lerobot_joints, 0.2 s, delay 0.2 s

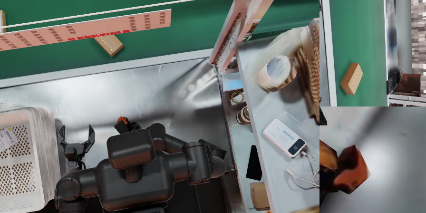R joints 1 -23 52 -130 -65 62 -66, 224 43 79, 44 28 -85, 54 -84 0, 88. L joints 73 10 8 -149 8 -3 -3, 268 234 263, 96 -11 -25, -12 -99 -1, 108. Camera -11 -88 1992, 17 -3 -99, -15 -99 0
{"right_j1.pos": 0.7, "right_j2.pos": -22.9, "right_j3.pos": 52.4, "right_j4.pos": -130.0, "right_j5.pos": -65.4, "right_j6.pos": 61.8, "right_j7.pos": -66.0, "right_grip.pos": 81, "left_j1.pos": 72.7, "left_j2.pos": 9.5, "left_j3.pos": 7.7, "left_j4.pos": -149.1, "left_j5.pos": 8.5, "left_j6.pos": -2.8, "left_j7.pos": -3.2, "left_grip.pos": 100}

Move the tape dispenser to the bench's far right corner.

{"right_j1.pos": 0.7, "right_j2.pos": -22.8, "right_j3.pos": 52.3, "right_j4.pos": -129.9, "right_j5.pos": -65.7, "right_j6.pos": 62.0, "right_j7.pos": -66.2, "right_grip.pos": 32, "left_j1.pos": 72.7, "left_j2.pos": 9.5, "left_j3.pos": 7.7, "left_j4.pos": -149.1, "left_j5.pos": 8.5, "left_j6.pos": -2.8, "left_j7.pos": -3.2, "left_grip.pos": 100}
